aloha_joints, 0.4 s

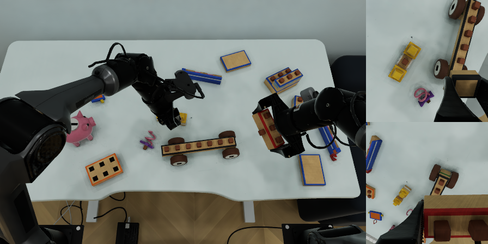R joints 7 82 -44 21 44 56, 264 -210 203, 17 30 -94, -86 -42 -30, 95. L joints -32 117 -80 -22 53 45, 313 25 164, -7 -37 -93, -90 -38 22, 31. Camera -3 6 854, 40 -1 -92, 0 -100 1
[-0.557, 2.038, -1.403, -0.392, 0.918, 0.782, 0.31, 0.125, 1.434, -0.766, 0.367, 0.762, 0.970, 0.96]

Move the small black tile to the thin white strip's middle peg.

[-0.591, 2.213, -1.611, -0.160, 0.995, 0.894, 0.00, 0.127, 1.427, -0.771, 0.363, 0.746, 0.977, 0.54]
